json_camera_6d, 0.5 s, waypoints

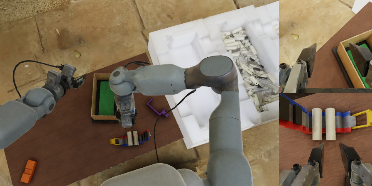R -49 155 1219, 5 66 75, -99 13 -5, 25. L -259 -90 1177, 28 -40 87, 92 38 -13, 52. Camera 1447, 0 -30 -95
{"right": {"position": [-0.049, 0.155, 1.219], "rotation": [0.130, 0.742, -0.658, -0.990, 0.130, -0.050], "gripper": 0.025}, "left": {"position": [-0.259, -0.090, 1.177], "rotation": [0.276, -0.834, -0.478, 0.918, 0.376, -0.125], "gripper": 0.052}}

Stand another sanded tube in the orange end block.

{"right": {"position": [-0.050, 0.155, 1.218], "rotation": [0.123, 0.728, -0.674, -0.991, 0.131, -0.040], "gripper": 0.024}, "left": {"position": [-0.259, -0.090, 1.177], "rotation": [0.276, -0.834, -0.478, 0.919, 0.375, -0.124], "gripper": 0.052}}
